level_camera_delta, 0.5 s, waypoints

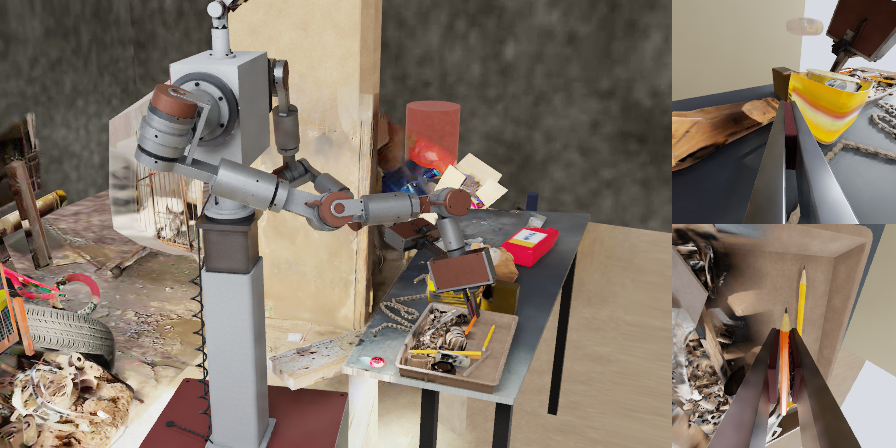R 351 844 1655, 30 94 -19, 86 -35 -37, 6. L 303 811 1971, 62 21 -76, -78 0 -63, 0. Base. Camera 908, 0 34 94, 100 0 0

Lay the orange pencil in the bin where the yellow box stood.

R512546504502498497494 L500500500 B500500499
